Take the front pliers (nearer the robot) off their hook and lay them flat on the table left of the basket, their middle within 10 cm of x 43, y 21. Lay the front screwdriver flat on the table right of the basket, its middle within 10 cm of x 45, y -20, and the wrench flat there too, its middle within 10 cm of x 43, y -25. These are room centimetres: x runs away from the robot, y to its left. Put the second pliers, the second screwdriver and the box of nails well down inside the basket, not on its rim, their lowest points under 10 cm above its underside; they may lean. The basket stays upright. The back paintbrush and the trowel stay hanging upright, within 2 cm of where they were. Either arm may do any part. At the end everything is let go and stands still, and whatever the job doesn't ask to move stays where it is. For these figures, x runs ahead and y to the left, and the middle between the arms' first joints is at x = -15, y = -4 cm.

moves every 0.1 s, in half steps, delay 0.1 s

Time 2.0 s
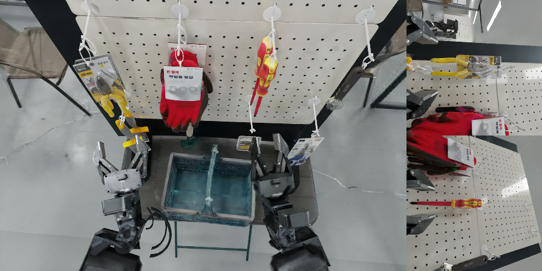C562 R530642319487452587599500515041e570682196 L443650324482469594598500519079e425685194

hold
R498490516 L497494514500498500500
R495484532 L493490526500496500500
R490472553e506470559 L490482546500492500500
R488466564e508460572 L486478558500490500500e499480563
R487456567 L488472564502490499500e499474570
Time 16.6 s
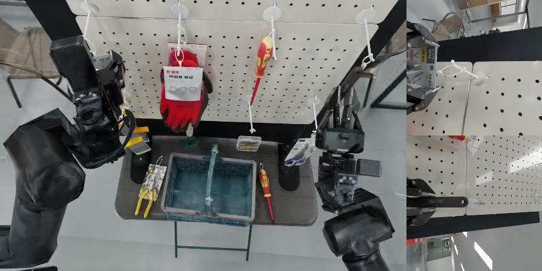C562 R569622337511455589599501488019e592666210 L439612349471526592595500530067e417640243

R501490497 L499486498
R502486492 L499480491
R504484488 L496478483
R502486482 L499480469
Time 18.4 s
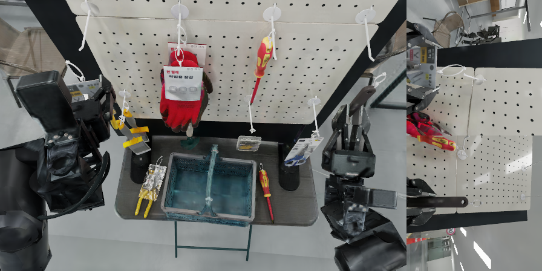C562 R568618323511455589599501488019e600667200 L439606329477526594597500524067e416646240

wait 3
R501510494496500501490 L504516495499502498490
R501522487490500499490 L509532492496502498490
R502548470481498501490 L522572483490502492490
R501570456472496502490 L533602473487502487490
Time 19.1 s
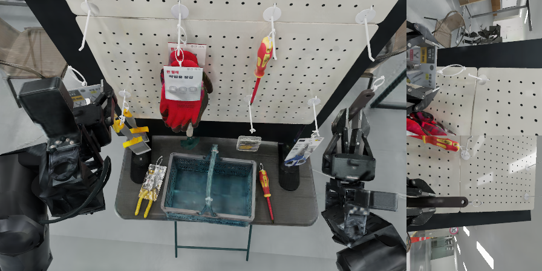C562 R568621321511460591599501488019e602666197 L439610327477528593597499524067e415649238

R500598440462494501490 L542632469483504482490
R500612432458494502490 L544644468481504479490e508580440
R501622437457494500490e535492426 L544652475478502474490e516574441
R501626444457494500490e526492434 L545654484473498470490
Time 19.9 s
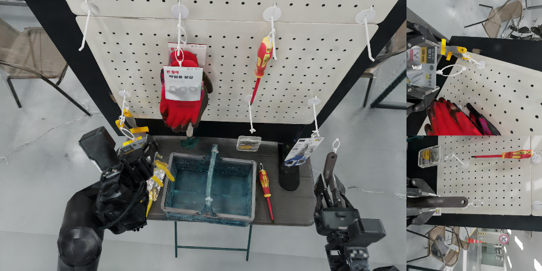C562 R569667302503516599600499498019e614663176 L454662322492561579589469533067e426673221

R504638492462490497490 L545646513465488451490e518516483
R506638494460492498490 L541648511465490456490
R505634497462492497490e480518521 L547644509467490457490
R500632500463492498490e475522527 L558640507468488459490
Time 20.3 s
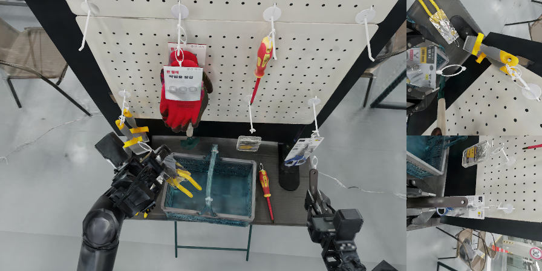C562 R570695300497543590600497505019e614663177 L462690325509577563572452549067e431676218

R501632497463492498490 L572632502472486466490e527502504
R499630498463492498490 L582624500475488471490e524498508
R500630500463492498490 L584620496479490480490
R498630501463492498490 L583616495482488483490
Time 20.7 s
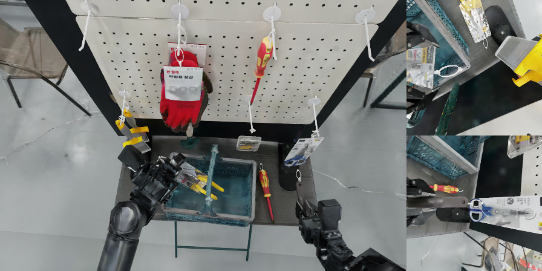C562 R571723298493566575599497512019e608667184 L475717326522584550555447565067e438677219

R499618520470492498490 L572606492485490488490
R494608538477494498490 L547598495487492495490e523482528
R491590554484496498490 L522590497487492502490e512474535
R488578564490496499490 L502586499488494508490
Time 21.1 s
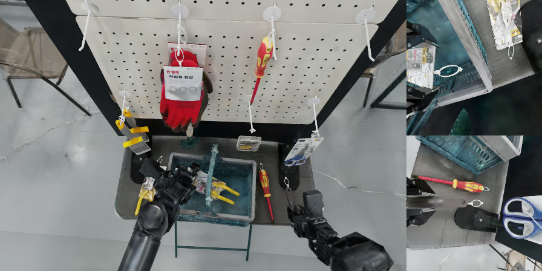C562 R571748302490580559599499517019e599669197 L486738325524587542545451575067e446675222

R491552552 L497562502493496504490
R492534534496500498490 L506544501497498502490
R495524521 L507534500497500502490
R491518516 L507534496495500503490
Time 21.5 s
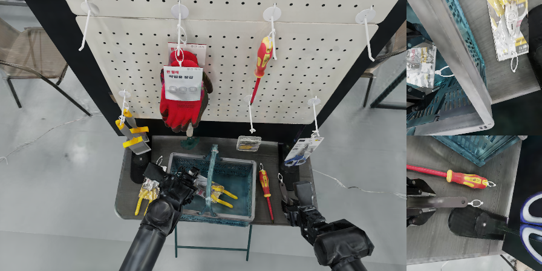C562 R570759310491583555598499518019e588669209 L484750325520590539544456578067e449670228

R496510508 L507520496
R495502503 L507508496
R495498503 L505504497
R495498503 L505504497
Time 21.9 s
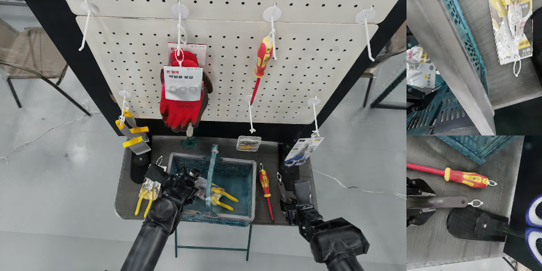C562 R570761311491583555598499518019e585669211 L485753325519591538544458579067e451668231

R495498503 L505504497
R495498503 L503502498
R495498503
hold
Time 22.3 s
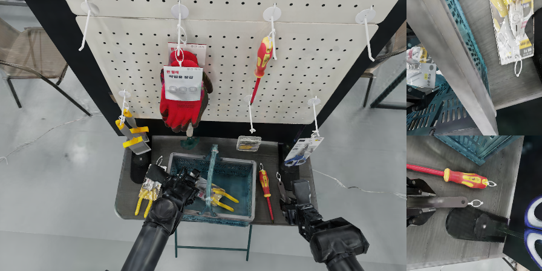C562 R570761311491583555598499518019e585669211 L485753325519591538544458579067e451668231

hold
hold
hold
R500500500500500500522 L502500499500500500517
R500498500500500500522 L500500500500500500517
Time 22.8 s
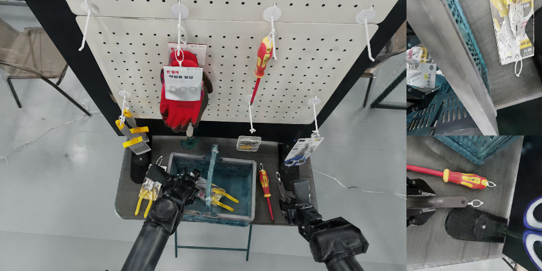C562 R569761311491583555598499518020e585668212 L485753325519591538544458579067e451668231

R499498498500500500518 L500498500500500500515
R502500496500500500505 L500498500500500500505
R507488488 L500488500503500498500
R507474478500502500500 L499478498505502497500
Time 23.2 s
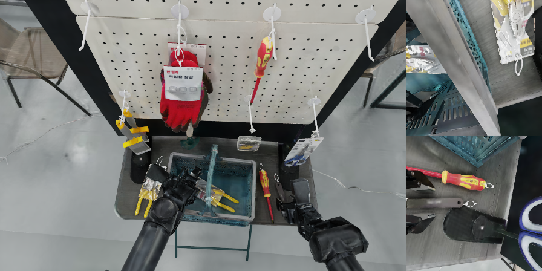C562 R569760311490582556598499519039e586669210 L486753325519590538545457579083e450668230

R504432471508502502500 L496452498508504494500e447528471
R504404459514502503500 L495430496512508492500e433528468
R497378471518502502500 L487416495517514500500
R487368485521500503500 L482414491518514502500
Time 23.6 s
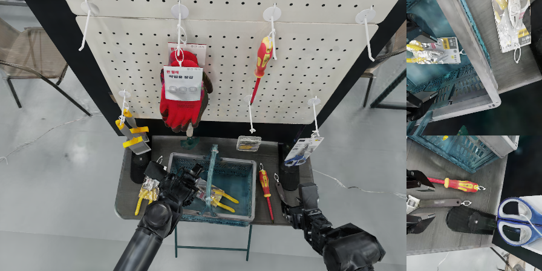C562 R570744306491579561599499516039e597669200 L487741325525587543546450573083e442673225

R482358498525498505500 L475402488524520510500
R486360497525500505500 L464392486528524520500
R484360498524500503500e524494467 L459386486531526525500
R483360500524500503500e515496476 L460384484531528525500e416484486
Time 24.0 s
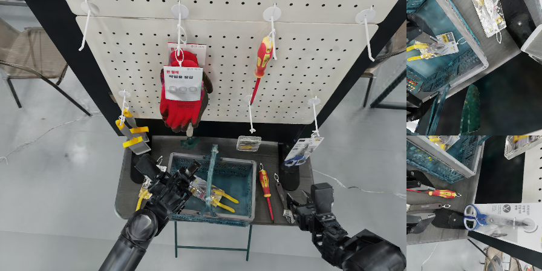C562 R566716306489567573599499516039e606666192 L483720323525580554561444556083e429675219

R483358500525500505500 L460384484532528526500
R484358498524500503500 L459382486533526528500
R484358498524500503500 L478394486532526529500
R484354501524500503500 L494402487535526530500
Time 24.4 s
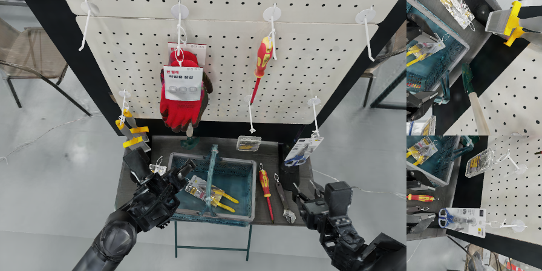C562 R563688306487554583599500515039e609665189 L477697320523571566579447529083e415671217

R483352507526500502500 L525424488536524531500
R478350510527500504500 L550442488537522533500
R466354518527500504500e477500544 L582464486536520531500
R456358525527500504500e465500559 L598474487536520531500
